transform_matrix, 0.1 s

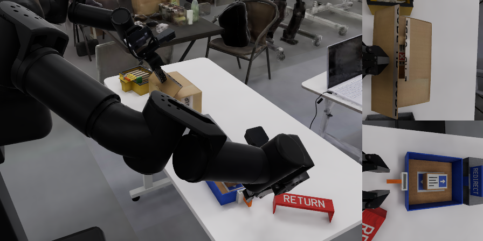R 490 -359 73, 2 43 -90, 100 -5 0, 33. L 474 274 143, 42 4 -91, 10 -100 0, 0. Camera 39 -869 761, 34 75 -56, 91 -42 0
right matrix: 0.045 0.999 0.024 0.490 0.903 -0.051 0.426 -0.359 0.426 0.003 -0.905 0.073; gripper: 0.033
left matrix: 0.902 0.098 0.420 0.474 0.089 -0.995 0.043 0.274 0.422 -0.001 -0.906 0.143; gripper: 0.000

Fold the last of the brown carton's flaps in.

right matrix: 0.045 0.999 0.024 0.491 0.904 -0.051 0.426 -0.359 0.426 0.003 -0.905 0.073; gripper: 0.032
left matrix: 0.903 0.100 0.418 0.501 0.090 -0.995 0.043 0.275 0.420 -0.001 -0.908 0.138
